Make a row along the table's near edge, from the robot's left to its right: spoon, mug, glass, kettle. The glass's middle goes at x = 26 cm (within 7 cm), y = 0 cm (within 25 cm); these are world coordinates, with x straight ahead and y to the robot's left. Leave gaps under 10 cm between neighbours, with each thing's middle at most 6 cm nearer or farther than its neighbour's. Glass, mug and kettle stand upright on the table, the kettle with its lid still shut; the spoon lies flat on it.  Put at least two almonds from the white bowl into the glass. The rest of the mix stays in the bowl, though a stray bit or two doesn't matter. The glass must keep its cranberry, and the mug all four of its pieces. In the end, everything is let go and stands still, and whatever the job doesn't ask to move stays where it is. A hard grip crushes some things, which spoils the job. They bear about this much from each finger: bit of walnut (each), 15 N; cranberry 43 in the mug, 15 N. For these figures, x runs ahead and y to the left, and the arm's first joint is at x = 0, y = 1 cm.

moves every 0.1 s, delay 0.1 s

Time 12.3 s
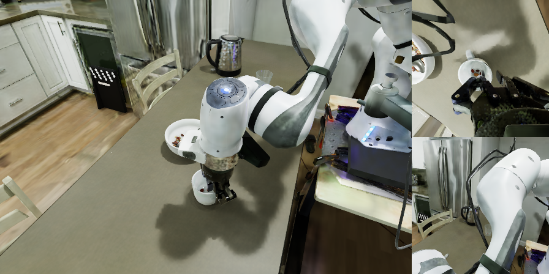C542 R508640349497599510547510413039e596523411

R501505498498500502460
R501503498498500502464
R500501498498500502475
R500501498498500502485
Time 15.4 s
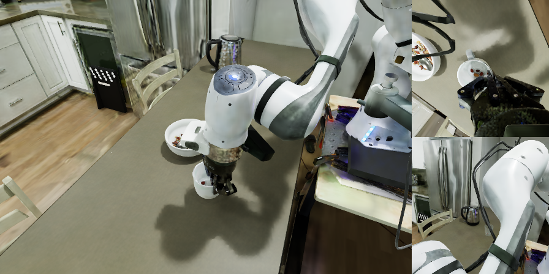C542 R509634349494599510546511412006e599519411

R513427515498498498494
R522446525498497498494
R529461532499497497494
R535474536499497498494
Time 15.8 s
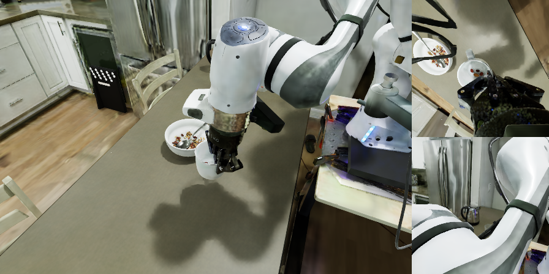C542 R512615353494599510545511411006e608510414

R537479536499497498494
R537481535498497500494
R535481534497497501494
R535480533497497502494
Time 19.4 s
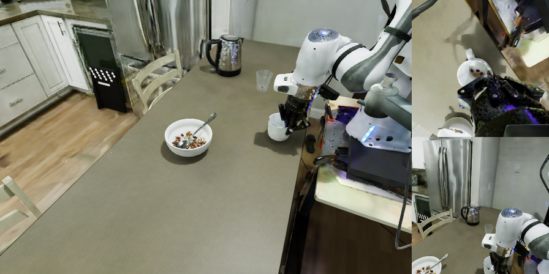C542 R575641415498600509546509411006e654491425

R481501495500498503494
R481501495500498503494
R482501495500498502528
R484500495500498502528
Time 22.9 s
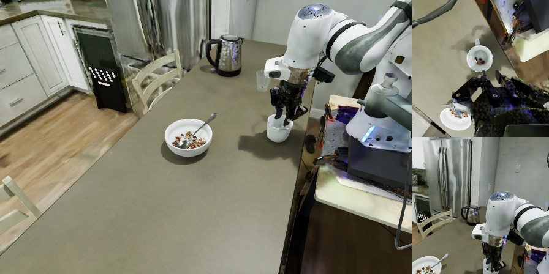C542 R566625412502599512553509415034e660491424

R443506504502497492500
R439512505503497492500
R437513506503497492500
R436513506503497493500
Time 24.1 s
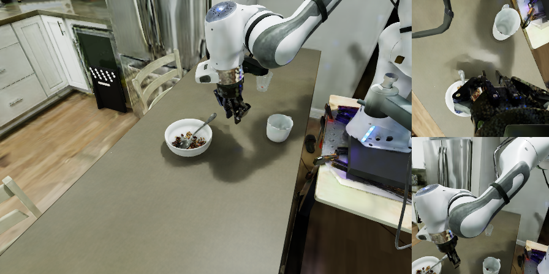C542 R526621411517597517562503422034e618501429

R449515507504498496500
R452515508504499496500
R456515509504499496500
R458513510504499497500
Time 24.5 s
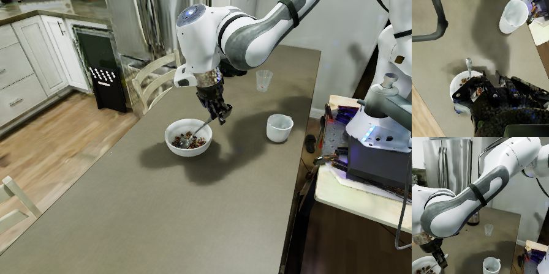C542 R513622410521596518565500424034e606509429

R463513510504499498500
R467514511505499498500
R471514511505499499500
R472514511505499499500
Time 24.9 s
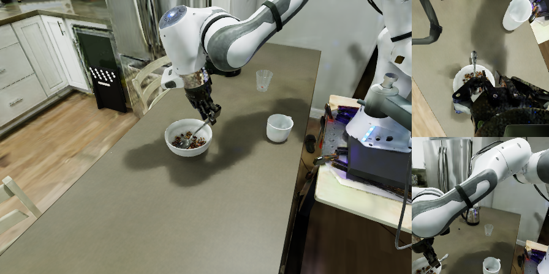C542 R506622409524595518566498425034e599515428

R474514512504500499500
R476513513504500499500
R476514513504500499500
R477514513505500500500
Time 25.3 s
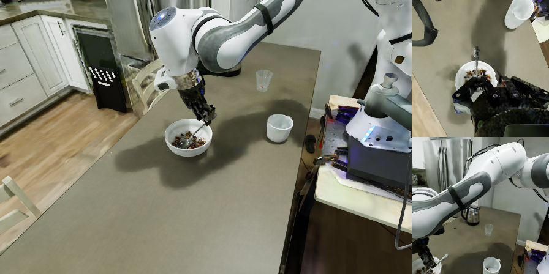C542 R502622409525595519567497425034e595520427

R479514513505500500500
R482514513505500500500
R485514514505500500500
R487513514505500501500
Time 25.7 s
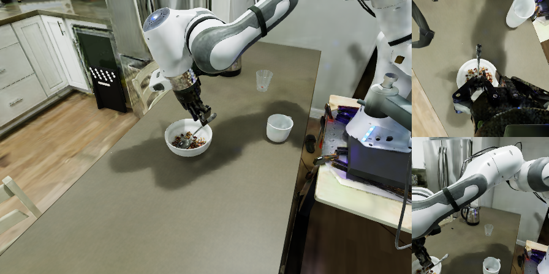C542 R499622409526595519567497426034e593523426

R488513514504501501500
R489513514504501501500
R489513514504501501500
R491513512504501500500
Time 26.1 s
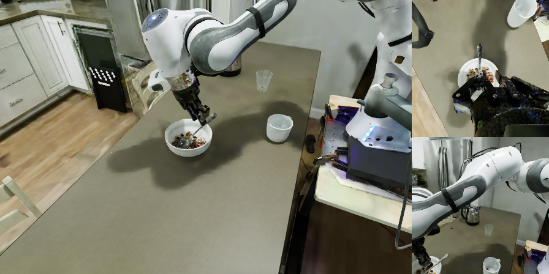C542 R498622410526594520567498426034e592524426

R494510507
R496505502
hold
R500496499
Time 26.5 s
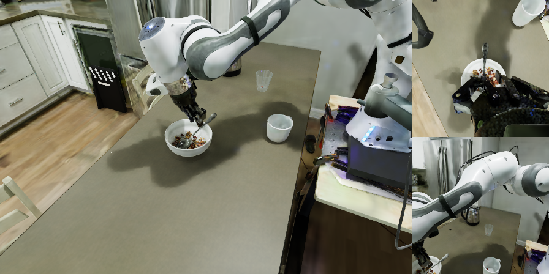C542 R496626412526594523567499426034e590527426

R501496500
R502497501
R503499501
R503500501
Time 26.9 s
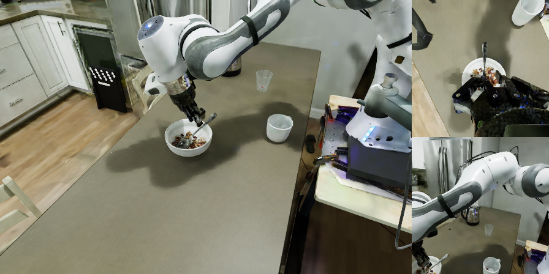C542 R495625412526594523567500425034e589528426

R503499501
R503500501
R503500501
R503500501
R504508506
R504515511
R503514510
R501517509
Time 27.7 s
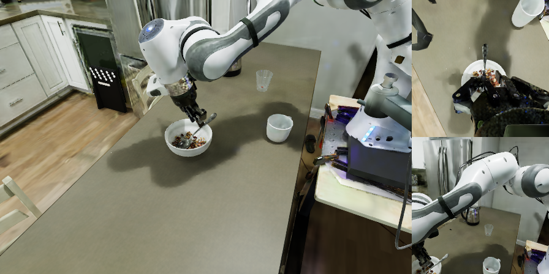C542 R496627413527593524566500425034e589528426

R499518507498499503500
R498519507498499503500
R498516505498499503500
R498514504
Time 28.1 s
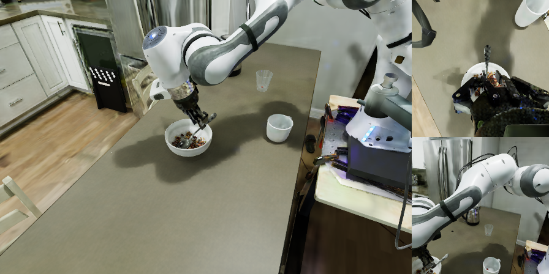C542 R498631416528593524566499425034e589528427

R498512502498499502500
R498512502
R497512502499499503500
R497513502499499503500
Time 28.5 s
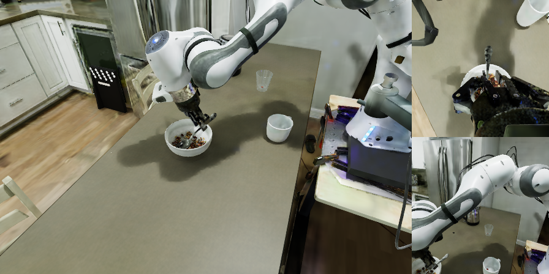C542 R499634417528593524566499425034e589528428

R497512501498499503500
R496509500498500503466
R495506500498500503466
R495504500498500503470
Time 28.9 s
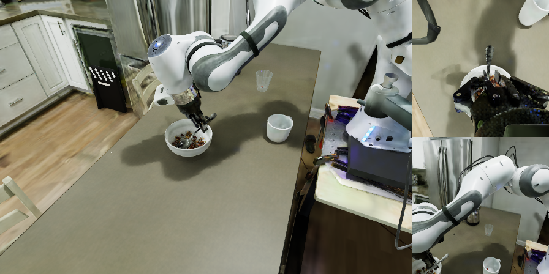C542 R499637418528593524566499425025e589528428

R494503499498500503480
R495503499499500502490
R496503498499500502491
R497503498499499502491
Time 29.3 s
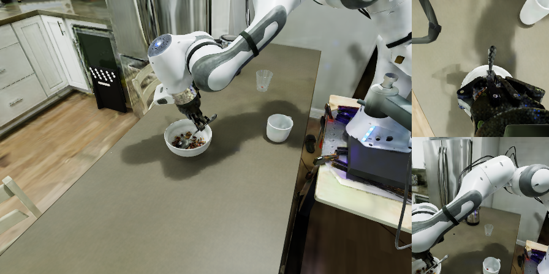C542 R499637418527593524566500425009e589528428

R498503498
R499503499
R500503499
R500503499
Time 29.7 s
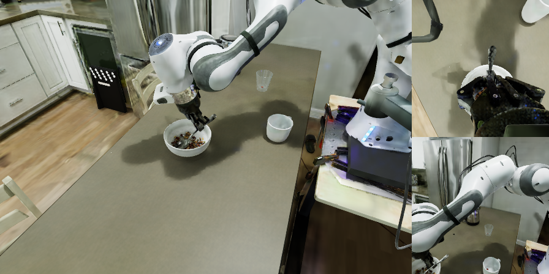C542 R498637418525594523567501425009e589527428

R500503499
R500503499
R500503499
R500503499
R500503499
R500503499
R500503499
R500503499
R500503499
R500503499
R500503499
R500503499
R500503499
R501493499
R501484499
R501471499
R501459499
R503441500
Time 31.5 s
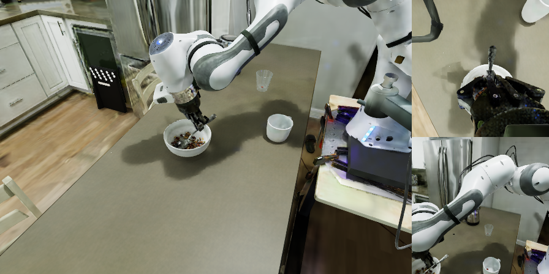C542 R497636418524594523567501426009e590526429

R506428501
R516434498500506499491
R523446494498512501491
R535466489497519503491
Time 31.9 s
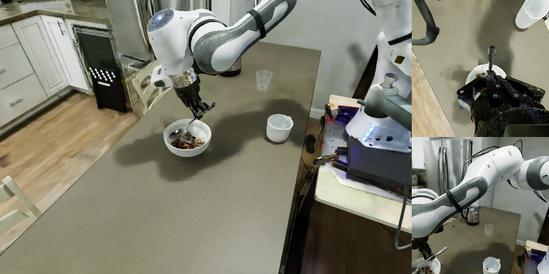C542 R497622417522595523565504424009e594521428

R545482488497523505491
R550491486497525507491
R553495486498527508491
R554494486498527509491
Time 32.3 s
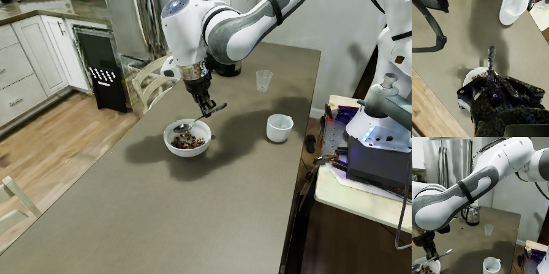C542 R505619413520597516548505412009e602512429

R554493486498528509491
R553492487497528510491
R552492487497528510491
R552492487498527510491
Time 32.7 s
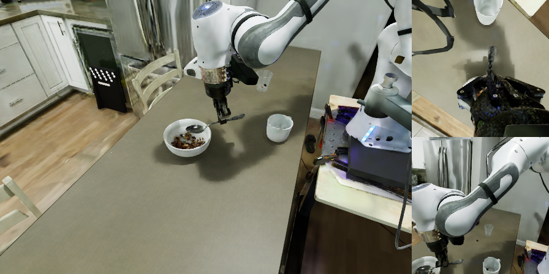C542 R517622409515598511526507404009e612504428

R551492487498527510491
R548493486498528511491
R546494485497528511491
R543495486497528511491
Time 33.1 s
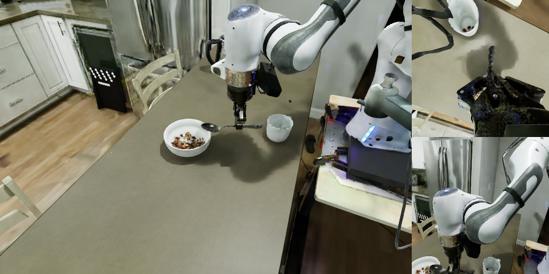C542 R531625404506600506495507400009e626497427

R540496487497527511491
R536498488498526510491
R534500487498524509491
R532507487498517506491
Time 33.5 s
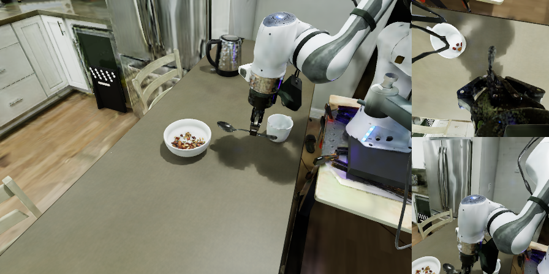C542 R542628400496600504469503405009e636493426

R531513487499510504491
R526521489500505502491
R521525490
R511517493
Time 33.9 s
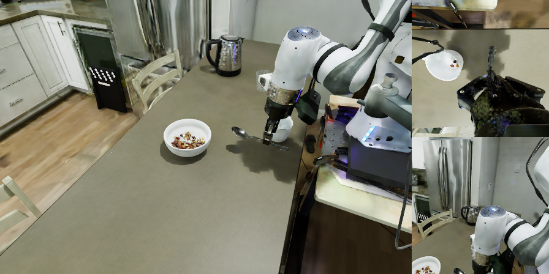C542 R553635397493600504459500409009e639493425

R505518493
R501518492
R500518492
R498515493
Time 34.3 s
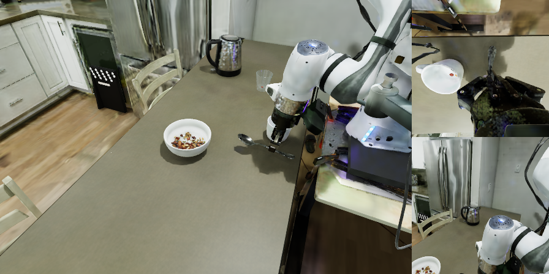C542 R558643395492600504459500409009e636494424

R496513494
R494510496
R493508497
R492507498
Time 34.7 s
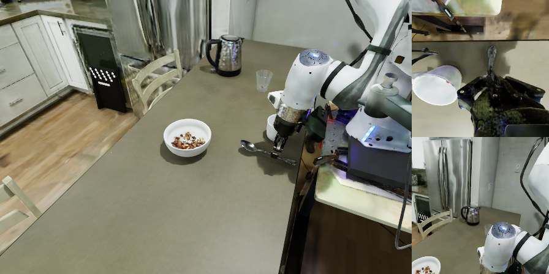C542 R560648394493600503459500409009e631495424

R491504499
R490503499
R489503500
R489504500
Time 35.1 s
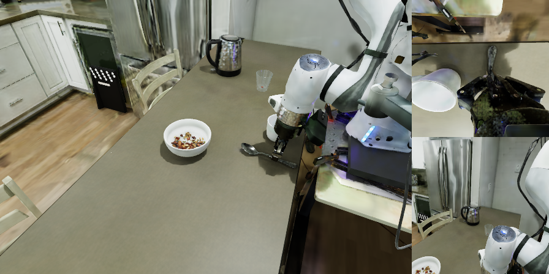C542 R561650393493600503459499409009e628496425

R488503500501501501517
R488501500501501501517
R488500500501501500516
R489499500501501500507
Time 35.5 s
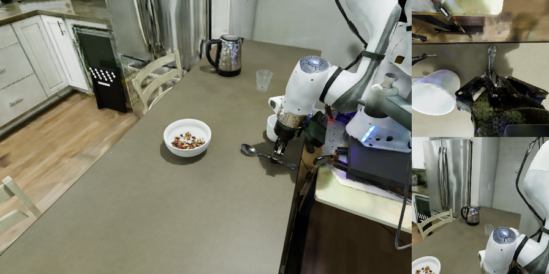C542 R561652393492600502458499409023e627497425

R488497500
R488497500
R489497500
R491498500
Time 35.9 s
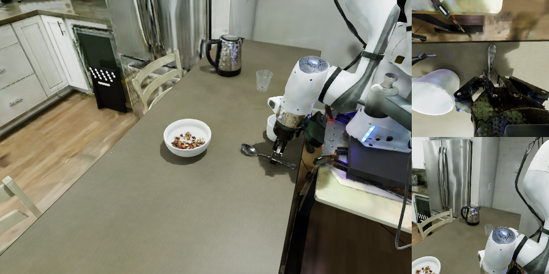C542 R560652393492600502458498409026e626497425

R496499501
hold
R501500502
R502500501
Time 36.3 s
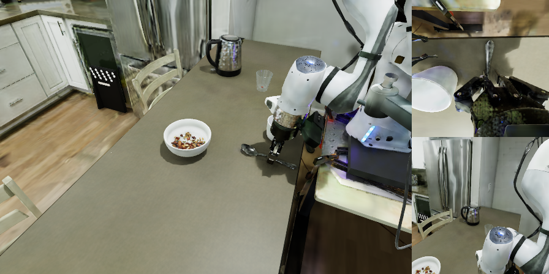C542 R558651393492600503458499409026e626497424

hold
hold
hold
hold
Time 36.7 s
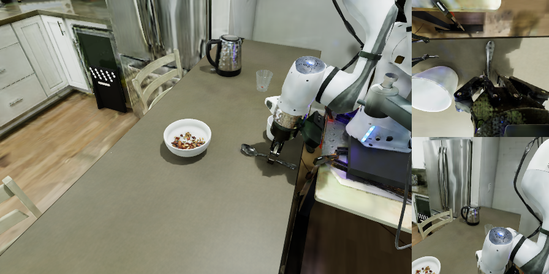C542 R558652393492600503458500409026e626497424

R500486500501493499500
R500473500502487499500
R498458501502479499500
R496447504503475500500
R491446508504472500500
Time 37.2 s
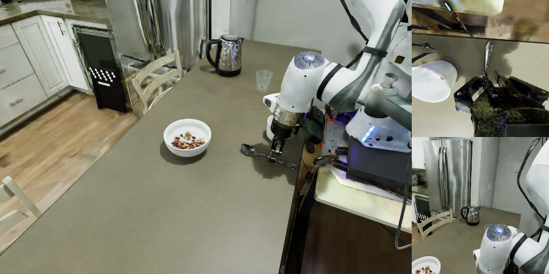C542 R558648392494600503466501406026e629496424

R486449510504471500500
R478459511504470499488
R471467511503470498488
R462478511503471498492
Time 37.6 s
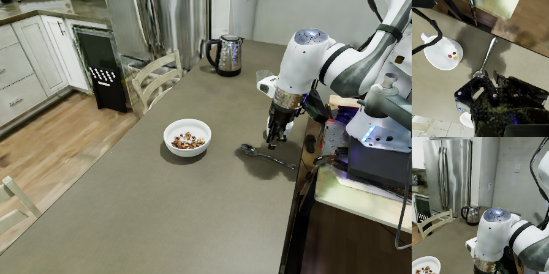C542 R554634392493600506493505400023e641492424

R456486512502472498500
R451494512502473497500
R448500512502473497500
R445503512503473497500
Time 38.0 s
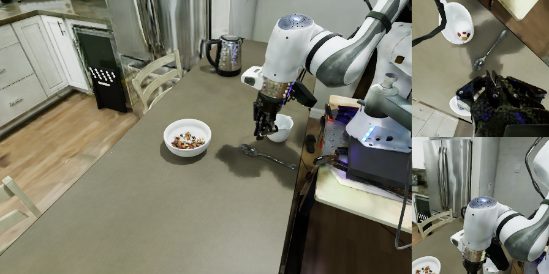C542 R542626395493600507523508403015e637493425

R443504511503473497500
R443503511503473497500
R442502511503473497500
R442502511503473498500
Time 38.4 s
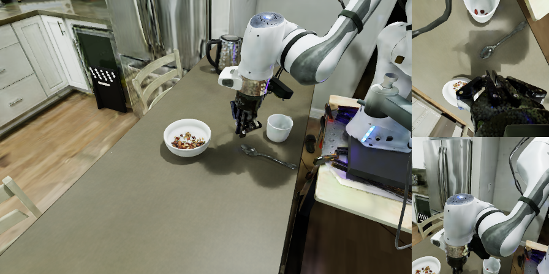C542 R528626397494600508546509412015e627497426

R442502511503472498500
R442502511503472498500
R442502511503473498500
R442501511503473498500
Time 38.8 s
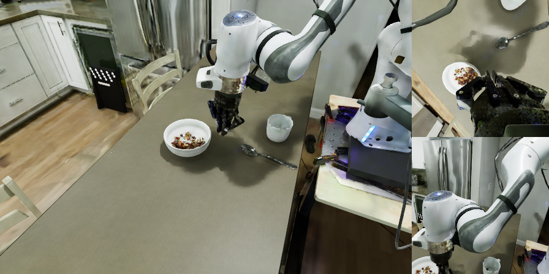C542 R514625399494599509567511427015e617502427

R441501511503473498500
R441502511503473498500
R441502511503473498500
R443507511502472498500
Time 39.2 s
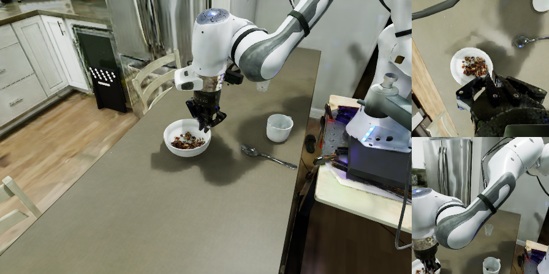C542 R499624402494599511584511446015e607508428

R445512511502471498500
R454521510501478499500
R463526509501486499500
R472527507500491500500
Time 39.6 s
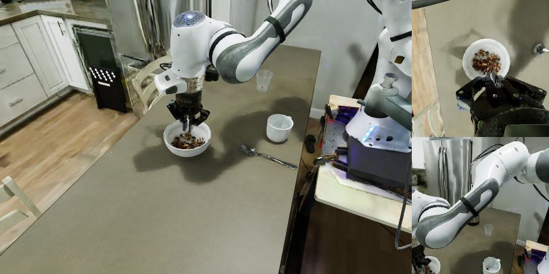C542 R487627404493599512594510467015e598516429

R479521506500494500500
R484517506500496501500
R487513505500496501500
R489512505500497501500
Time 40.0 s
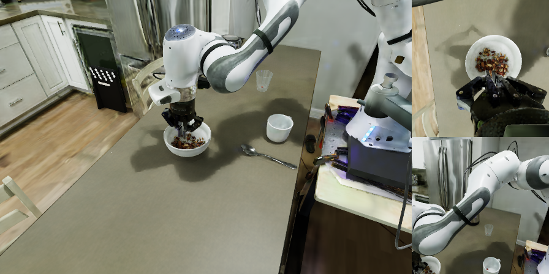C542 R483634405494599512595509470015e593522430

R490511505500497502500
R490511505500497502500
R490511505500497502500
R489511505499497503500
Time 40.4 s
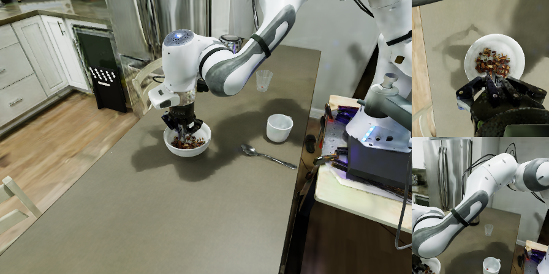C542 R483637405495599512595508471015e592524430

R489509505499497503500
R488507505499497503500
R488504505499497504500
R488503505499497504500
